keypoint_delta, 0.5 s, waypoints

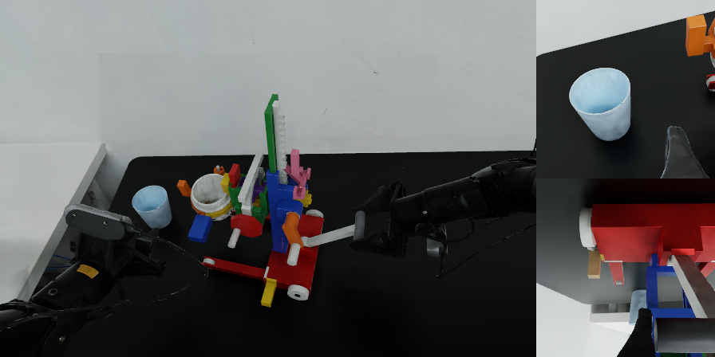R 142 499 337, -74 65 19, -25 0 -97, 68. L -230 461 312, 17 46 87, 96 13 -26, 33. Camera 635, -3 73 68, 100 4 0

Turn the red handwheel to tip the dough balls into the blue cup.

R500500500490500460510500540 L483501493493512497486501499
